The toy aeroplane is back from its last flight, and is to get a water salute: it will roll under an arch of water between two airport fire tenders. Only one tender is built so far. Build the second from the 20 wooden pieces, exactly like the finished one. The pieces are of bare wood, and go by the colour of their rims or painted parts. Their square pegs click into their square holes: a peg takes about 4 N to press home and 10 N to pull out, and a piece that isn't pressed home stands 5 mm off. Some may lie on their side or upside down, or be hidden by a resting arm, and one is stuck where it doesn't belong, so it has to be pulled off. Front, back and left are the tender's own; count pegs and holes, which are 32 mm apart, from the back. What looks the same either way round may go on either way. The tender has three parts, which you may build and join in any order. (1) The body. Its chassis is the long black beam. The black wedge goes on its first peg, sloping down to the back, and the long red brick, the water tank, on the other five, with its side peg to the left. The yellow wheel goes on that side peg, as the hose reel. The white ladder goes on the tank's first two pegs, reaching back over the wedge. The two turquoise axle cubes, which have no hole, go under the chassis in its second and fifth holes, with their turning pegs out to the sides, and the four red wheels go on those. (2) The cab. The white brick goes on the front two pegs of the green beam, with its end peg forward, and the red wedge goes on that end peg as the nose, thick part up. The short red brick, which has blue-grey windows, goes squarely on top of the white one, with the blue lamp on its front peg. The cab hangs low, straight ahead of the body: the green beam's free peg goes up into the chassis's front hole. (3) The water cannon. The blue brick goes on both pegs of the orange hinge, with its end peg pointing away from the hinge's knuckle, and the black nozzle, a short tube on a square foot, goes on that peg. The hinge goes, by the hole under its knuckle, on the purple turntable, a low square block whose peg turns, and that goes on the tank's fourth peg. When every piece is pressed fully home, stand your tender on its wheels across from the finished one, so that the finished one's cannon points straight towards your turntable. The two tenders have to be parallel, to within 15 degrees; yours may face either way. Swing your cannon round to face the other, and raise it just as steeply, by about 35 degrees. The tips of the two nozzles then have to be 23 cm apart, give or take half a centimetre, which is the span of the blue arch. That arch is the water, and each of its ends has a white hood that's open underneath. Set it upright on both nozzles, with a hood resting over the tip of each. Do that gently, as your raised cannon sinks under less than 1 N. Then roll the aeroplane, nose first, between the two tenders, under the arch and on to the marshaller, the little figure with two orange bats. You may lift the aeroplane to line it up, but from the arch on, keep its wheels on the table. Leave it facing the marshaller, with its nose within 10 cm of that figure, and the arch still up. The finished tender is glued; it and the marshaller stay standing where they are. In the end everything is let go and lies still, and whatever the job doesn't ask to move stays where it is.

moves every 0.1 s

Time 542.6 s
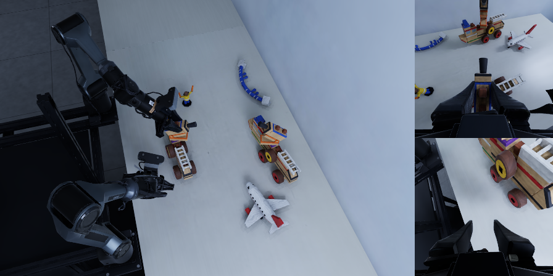C556 R454763386487585552597522488045 L482736425568574497496500400031

L494493497498499488490
L494493497497500487490
L493493498498500485490
L494494498497500488490
L497495497498500493490
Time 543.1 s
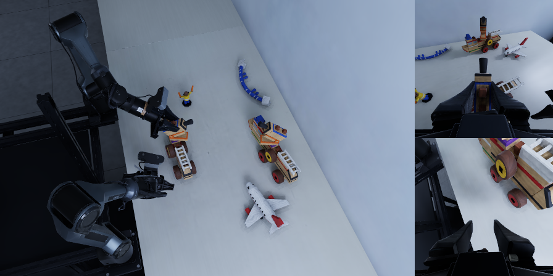C556 R454763386487585552597522488045 L480734425579561497496500400031

L498496496498500498490
L498496497
L498496497
L498496497
L498496497
L499497497
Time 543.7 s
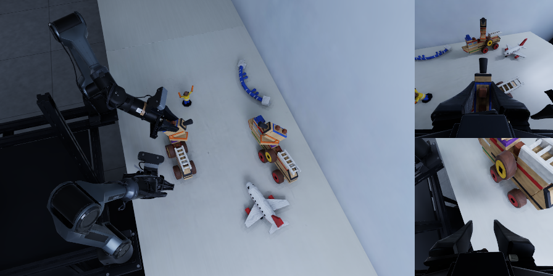C556 R454763386487585552597522488045 L479734425580560497496500400031

L499497497
L500497498
L500497498
L500498498
L500498498
